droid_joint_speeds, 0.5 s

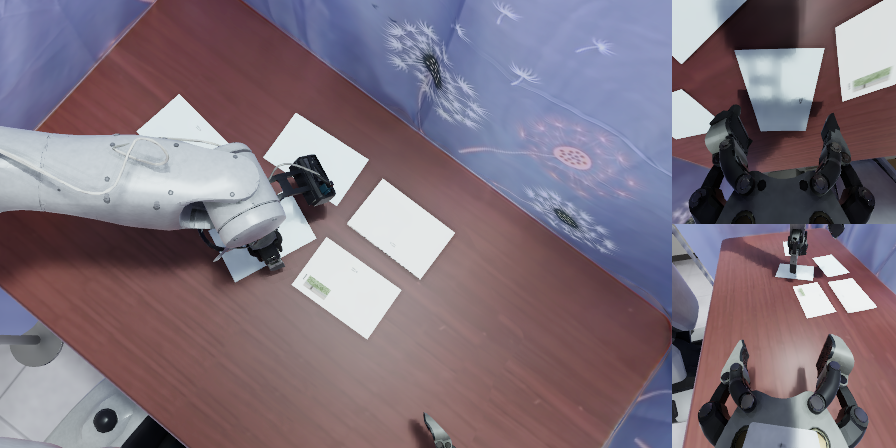R joints -9 -11 -42 -101 -56 -19 -40, 261 -204 104, 25 90 -35, 96 -26 0, 100. L joints 27 -63 -8 -84 22 30 -73, 385 115 33, 0 0 -100, -44 -90 0, 99. Camera 311 -64 956, 16 10 -98, 58 -81 1

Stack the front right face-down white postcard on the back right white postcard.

[0.00, 0.00, 0.00, 0.00, 0.00, 0.00, 0.00, 0.17, -0.11, 0.03, 0.11, -0.04, -0.13, 0.04, 0.05, 0.17]
